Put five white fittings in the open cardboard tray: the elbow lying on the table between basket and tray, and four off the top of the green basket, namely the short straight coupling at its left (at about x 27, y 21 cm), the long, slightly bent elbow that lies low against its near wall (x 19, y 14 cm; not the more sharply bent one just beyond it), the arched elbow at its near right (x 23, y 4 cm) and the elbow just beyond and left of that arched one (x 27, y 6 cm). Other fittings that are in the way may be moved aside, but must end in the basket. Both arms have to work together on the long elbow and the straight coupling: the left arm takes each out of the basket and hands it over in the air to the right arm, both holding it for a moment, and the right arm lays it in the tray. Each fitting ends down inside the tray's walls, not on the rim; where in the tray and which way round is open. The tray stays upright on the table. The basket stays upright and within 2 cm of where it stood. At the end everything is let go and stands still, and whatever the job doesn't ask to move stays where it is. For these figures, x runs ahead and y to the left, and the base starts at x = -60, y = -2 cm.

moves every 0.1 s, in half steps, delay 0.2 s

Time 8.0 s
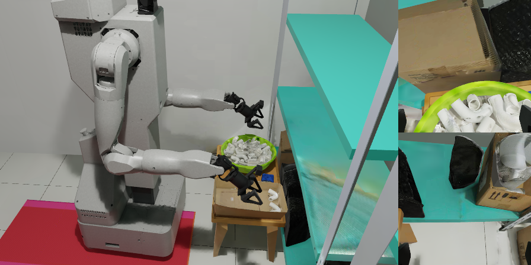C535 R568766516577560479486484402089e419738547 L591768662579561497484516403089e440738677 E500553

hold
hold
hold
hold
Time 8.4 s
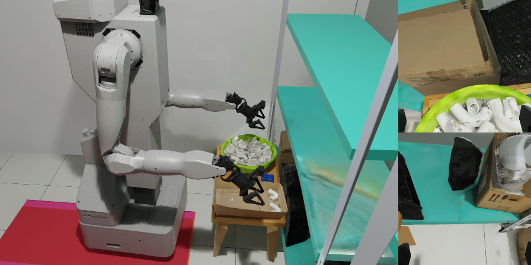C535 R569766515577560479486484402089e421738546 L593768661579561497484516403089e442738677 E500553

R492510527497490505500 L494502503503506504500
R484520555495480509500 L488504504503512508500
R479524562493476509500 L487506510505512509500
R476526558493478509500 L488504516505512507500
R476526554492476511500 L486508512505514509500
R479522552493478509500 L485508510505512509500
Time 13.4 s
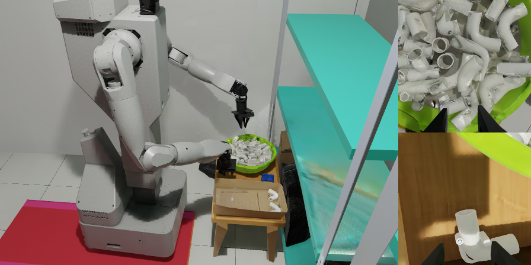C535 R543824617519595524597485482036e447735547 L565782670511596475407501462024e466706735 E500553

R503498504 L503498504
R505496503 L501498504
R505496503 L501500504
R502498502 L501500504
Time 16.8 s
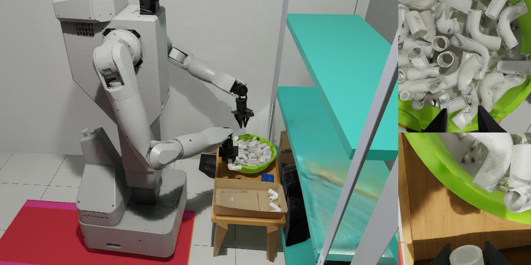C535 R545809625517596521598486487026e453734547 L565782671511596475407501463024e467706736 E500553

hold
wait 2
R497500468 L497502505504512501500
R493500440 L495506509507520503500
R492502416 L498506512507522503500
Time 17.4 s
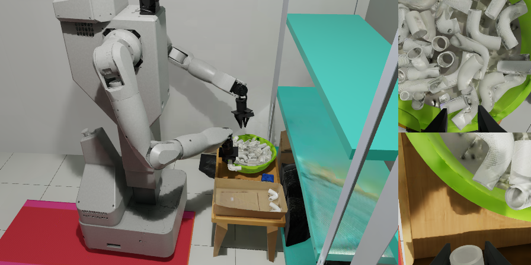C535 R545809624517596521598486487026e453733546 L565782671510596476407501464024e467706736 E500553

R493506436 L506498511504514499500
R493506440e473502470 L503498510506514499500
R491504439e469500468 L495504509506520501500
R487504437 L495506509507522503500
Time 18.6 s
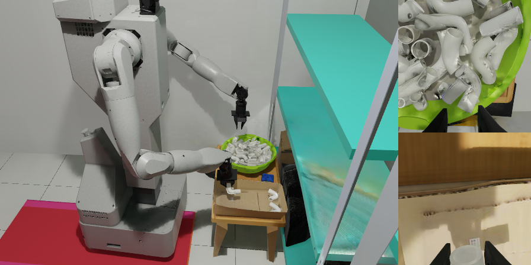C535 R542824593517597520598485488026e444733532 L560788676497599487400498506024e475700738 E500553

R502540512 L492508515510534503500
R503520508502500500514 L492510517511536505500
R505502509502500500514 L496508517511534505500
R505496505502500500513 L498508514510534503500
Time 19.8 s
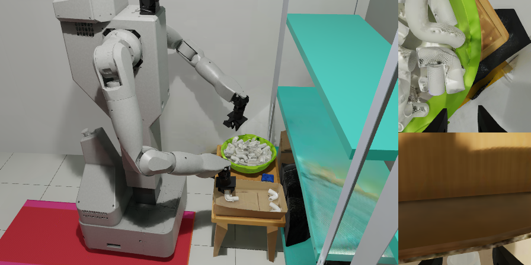C535 R541835595516596521598486488039e446734539 L555796686491598516429482568024e482697737 E500553

L509532493
L513526490
L512522488
L511518490
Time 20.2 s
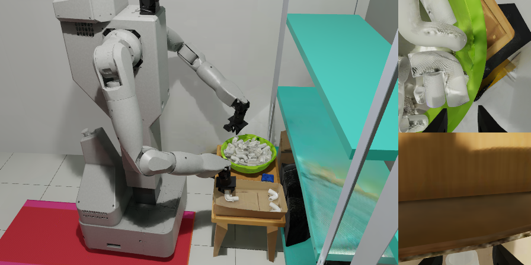C535 R541835595516596521598486488039e446734539 L557804687490598518431480569024e483700733 E500553

L509516491
L509514493
L509514491
L509514491
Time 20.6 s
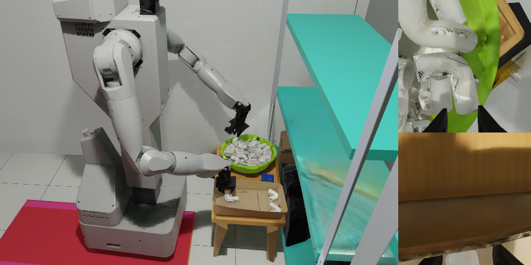C535 R541835595516596521598486488039e446734539 L558807687490598518431480569024e484702730 E500553

L507510491
L503504492
L503500492
L503500493
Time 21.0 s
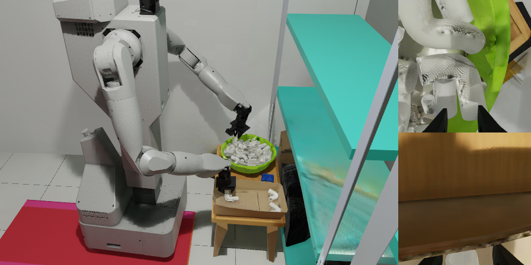C535 R541835595516596521598486488039e446734539 L559810687490598518431480569024e485703728 E500553

L501500494
L501500494
L501500494
hold
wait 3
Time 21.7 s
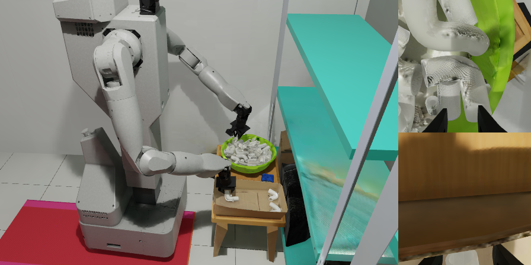C535 R541835595516596521598486488039e446734539 L560810686490598518431480569024e485704727 E500553

hold
R500476502 L508518499
R500450502498500500500 L516538498
R500430502 L514540496
R499428494 L507532493
R496428488 L502528500
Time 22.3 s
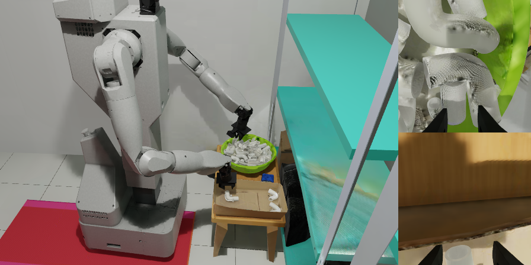C535 R542828598516596522598486488039e445734537 L562814686491598518431481569024e486705725 E500553

R497458490 L501518504
R502458488500504500500 L505516507
R503448477502510502500 L508518511
R502448484504508499500 L506516511
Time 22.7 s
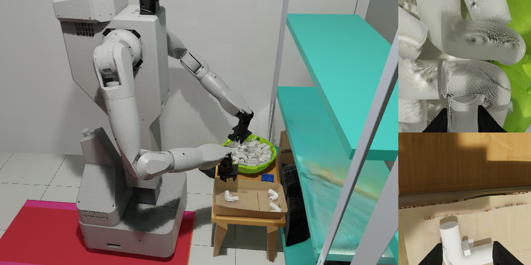C535 R543816596517596521598486487039e444733530 L563819685491598517431482570024e488708721 E500553

R506460473508518499529 L499510510
R500470472511528505529 L497504508
R496472470515532506517 L497502507500500500477
R500470472515532504500 L497502507500500500477
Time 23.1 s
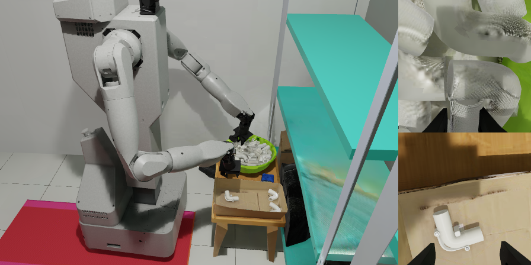C535 R545805592519595524596487477057e442732527 L565821685491598516431482570024e489709719 E500553

R502468469515532504500e455512523 L495502507500500500483
R502468469515532504500e456514531 L497502505500500500483
R499470476517534506500 L498482502500500500483
R498468486519532505500 L498464502
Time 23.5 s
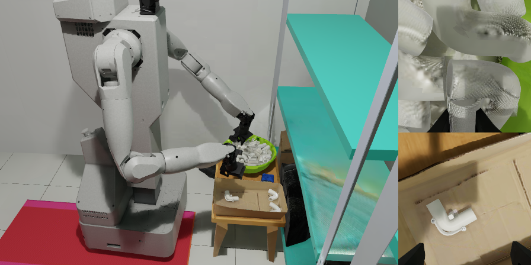C535 R548798583524593528588492453067e435734528 L565821685491598516431482570019e489708719 E500553

R495484497510518503500 L499450504
R494498503504506501500 L503448508
R496502503e490506526 L501466508
R496502503e490506530 L501472504
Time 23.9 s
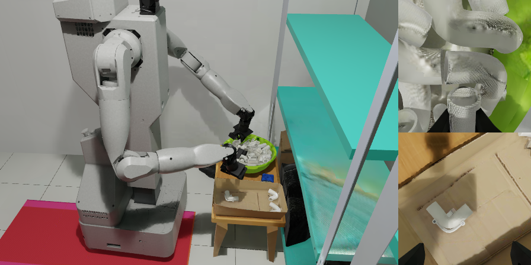C535 R548793580527591533579499438067e430735533 L565814685491598516431482571018e488706722 E500553

R495502509 L498474502
R491504509 L498472500
R494504503 L501476504
Re492506527 L501480506
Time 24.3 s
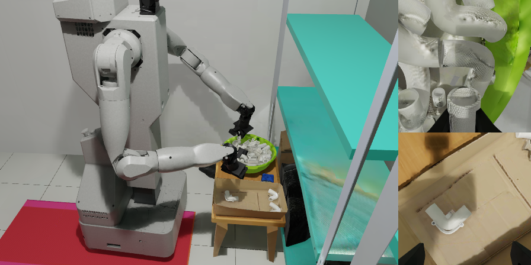C535 R549792580527590533578499438067e429736536 L565809685491598516431482571018e487704726 E500553

Re492506531 L501482504
R501498504 L500482502
R499500504 L502482502
L500486502
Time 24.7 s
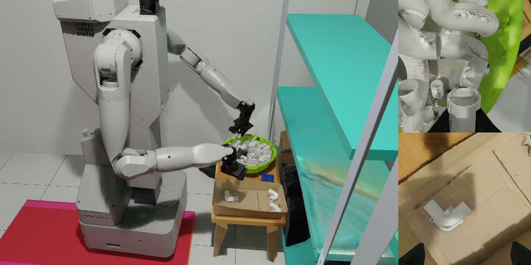C535 R549793579527591532578499437067e428737539 L565805686491598517431482571018e487703728 E500553

Re496504525 L500492502
Re495504523 L500496502
R501500504
hold
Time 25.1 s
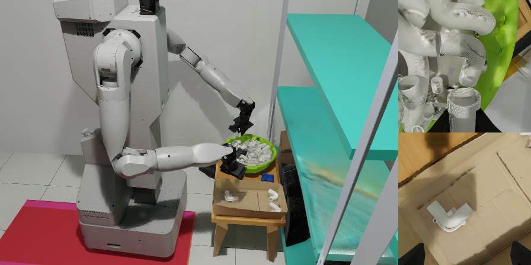C535 R548793580527591532579499438067e428737540 L564804686491598517431482571018e487702729 E500553

hold
hold
hold
hold
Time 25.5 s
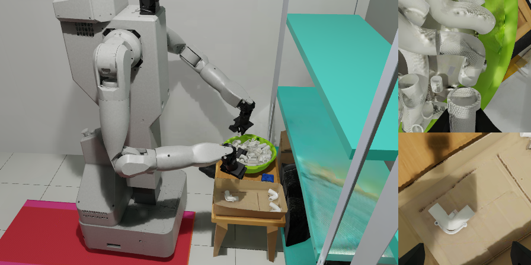C535 R548793580527591533578500438067e428737542 L565804686491598516431482570018e487702729 E500553

hold
R495500507502498488500 L496498470495486507490
R492502513507498477500 L494496442490474514490
R483506519510498474500 L494496420486468514490
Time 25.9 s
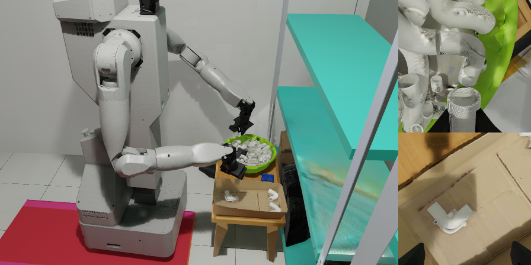C535 R549793580528590533579498439067e426737542 L564803686490598516430482569018e487702728 E500553

R477508525513496476500 L491498408484468514490
R483506521512498474500 L489498413486468514490
R486502516512500472500 L492498416486468514490
R484502516512498474500 L487502423486468516490
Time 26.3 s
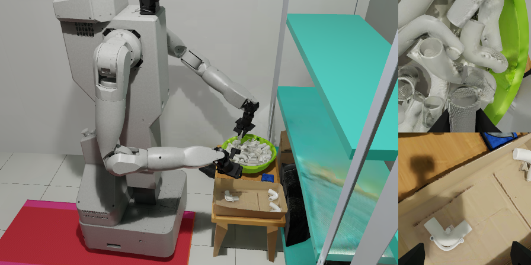C535 R547794584543581540580487441067e417738546 L563801673478598504418480553018e489706722 E500553

R483504521512498474500 L485502421486470516490
R486504516510498474500 L486502419486470516490
R486504514510500474500 L488500417486468514490
R486506514510498474500 L488500419486468514490
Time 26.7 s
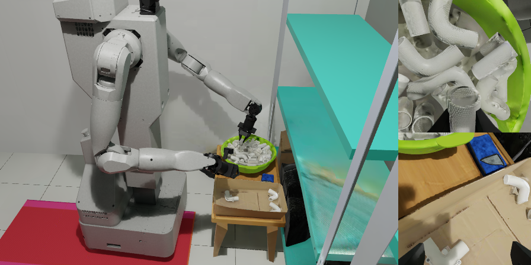C535 R545793587557567547577476441067e408737549 L562800659469594488410475535018e490711715 E500553

R486506514510498474500 L485500421486468516490e499518468
R486506514511498476500 L485502421486468516490e497518468
R488504514512500474500 L489498423486468516490
R488504514512500474500 L491496421486468514490
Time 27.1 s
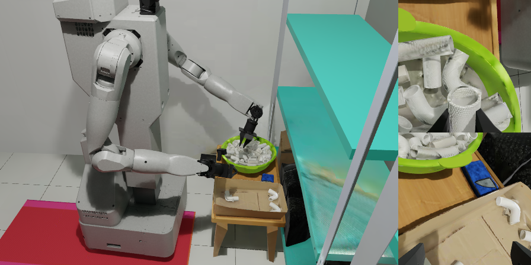C535 R543794590567552553573466441067e402736550 L560799644464589471407467516018e490715708 E500553

R486508514510500474500 L486498417486468516490
R490506514510498474500 L482502418486468516490
R492504513510498474500 L484502417486468516490
R498504512509498477500 L483502424488472514490
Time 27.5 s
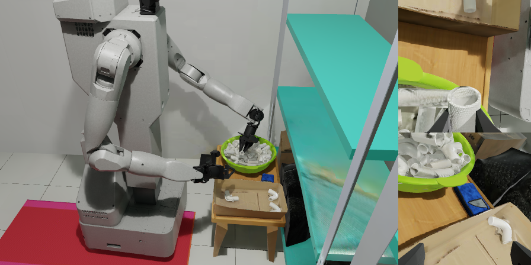C535 R541794593575533557566457438067e400736552 L559797629464581455409458497018e487719702 E500553

R500504514508498483500 L484502434490476512490
R500502516506498487500 L486502445490480512490
R507496509505500489500 L489504467495490507490
R514496510 L492502473497492505490
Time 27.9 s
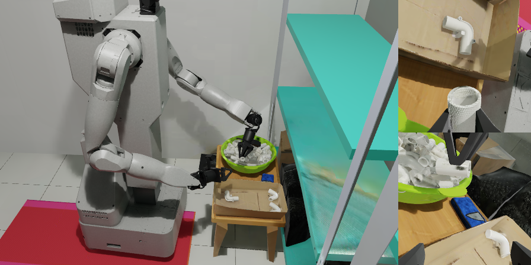C535 R539796594578519560561452436067e400736552 L558797617467574441415449483018e483724695 E500553

R516498514 L496500474497490505490
R516498516 L496498472495490505490
R516498514 L490502475495492505490
R514498510 L491504477497492505490
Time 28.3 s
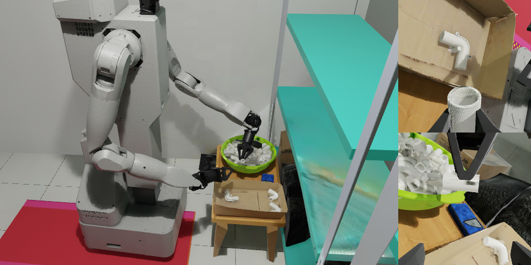C535 R541796596578515560559451436067e402737553 L558796612469571437419446479018e481726692 E500553

R514498510 L493504479496494503490
R514498510 L495500479496494503490
R512498512 L497498478496494503490
R509496507 L496500484
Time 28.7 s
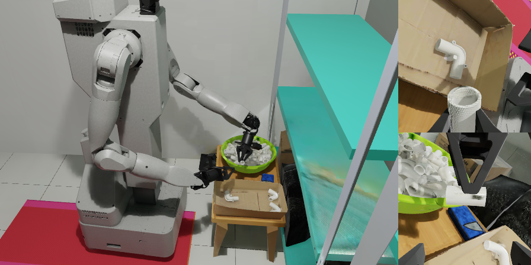C535 R542796598578515560559451436067e404737554 L557796609470569434421443476018e479727690 E500553

R507496503 L495502491
R504498501 L497502494
L499500496
R504496501 L497500496
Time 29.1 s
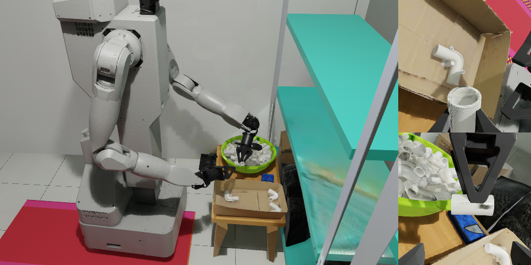C535 R543796599578515561559451436067e405737555 L556796607471568432422442475018e478728688 E500553

R502496502
hold
hold
hold
hold
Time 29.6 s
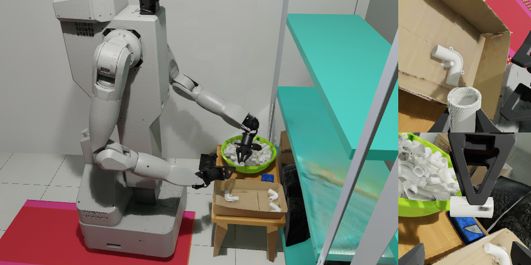C535 R544796599578515560559451436067e406737556 L556797607471568432422442475018e478728688 E500553

R522504513500502502500
R540506523502504502500
R540500525
R536494523
R529502518
R524506515500502500500
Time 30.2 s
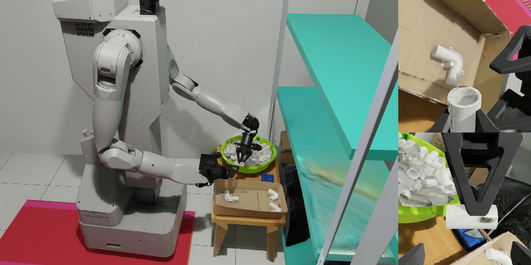C535 R549797603579514559558452434067e411738559 L556796607471568432422442475018e478728688 E500553

R520504509
R516500510
R514502510
R513502508
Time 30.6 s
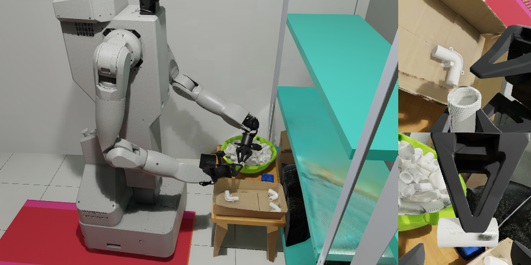C535 R554798606580514558557452434067e415738561 L556796607471568432422442475018e478728688 E500553

R513502508e517500490
R513500508e516500488
R511500506
R507502495500500500460
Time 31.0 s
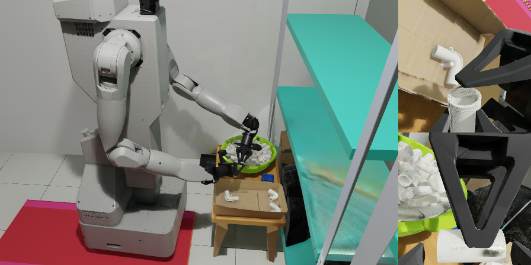C535 R556798609580514559557452433067e418738561 L556796607471568432422442475018e478728688 E500553

R505504489500502502460
R501504494498500502460
R497506496498500502460
R497506496498500502460
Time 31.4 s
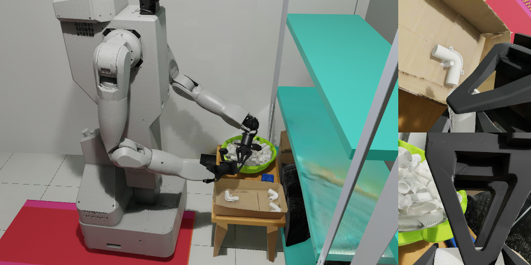C535 R558797610580513558557452433044e419739561 L556797607471568432423442475018e478728688 E500553

R497506496498500502460
R499504496
R497504496
R497502496
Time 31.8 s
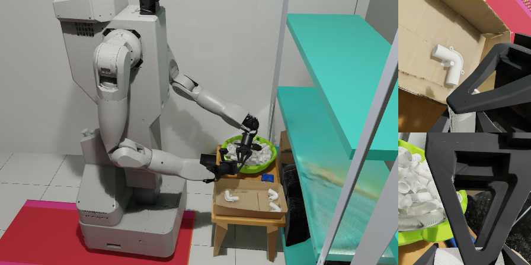C535 R558797610580513558557452433044e419739561 L556797607471568432423442475018e478728688 E500553

hold
hold
hold
hold
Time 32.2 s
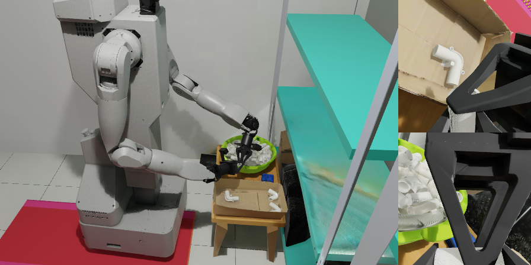C535 R558797610580514558557452433044e419739561 L556797607471568432422442475018e478728688 E500553

L500500500500500500527
L500500500500500500527
L500500500500500500523
R501496504 L500500500500498502505
R501496506
R501496506
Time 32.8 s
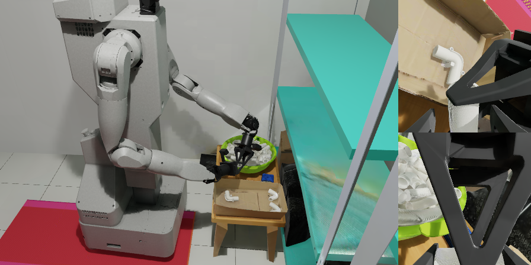C535 R558797609580515558557452434044e419739561 L556797607472568432422442475043e478728688 E500553

R501498504
L506484515
L512470531
L516462540
L520466552
R512502488498504512490 L510476555505504495500
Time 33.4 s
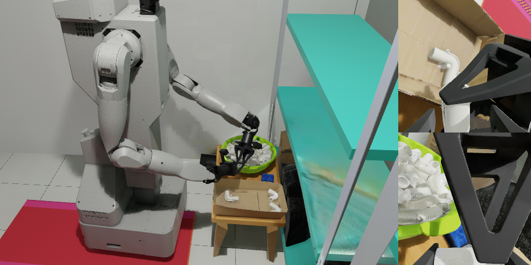C535 R558798609580515558557452434044e419739561 L557793608471567432423442476043e478728690 E500553

R527506476496510527490 L502484554507510493500
R538502468495514533490 L491492552509516491500
R540496470496514531490e520500495 L486500555512518488500
R539494478496512531490e527500492 L482504555512518486500
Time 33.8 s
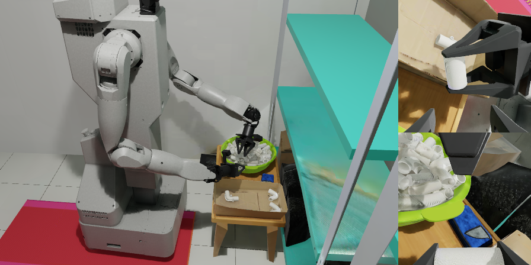C535 R559801606579527555561458433044e420739561 L558789617470570435420444477043e479725698 E500553

R542496470494512531490 L482506555512518486500
R542498470494512531490 L480508555512518488482
R540498472494512531490 L476510556512520488482
R542496470494514531490 L475510554512520488491
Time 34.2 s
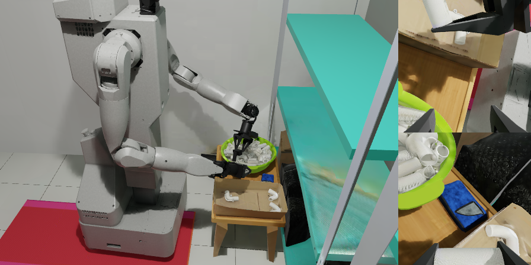C535 R566802600575548546563470429044e424739561 L555789626470577444413454483039e478722706 E500553

R543492478494512531490 L478510556512518488500
R545492477494512531490e563494491 L478510556512518488500
R545494473494512531490e569492486 L476510556512518488500
R544498469494512531490 L476510556514520488500
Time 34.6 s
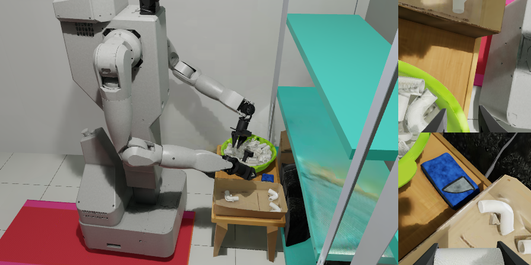C535 R573803594565566537562481424044e433738561 L550791635470584455408463492025e477718714 E500553

R540502466494512531490 L476508556512520488500
R535506475494512531490 L477508554512518488500
R533506479494512531490 L477508554512518488500
R534518483496510527490 L478510556512520488500
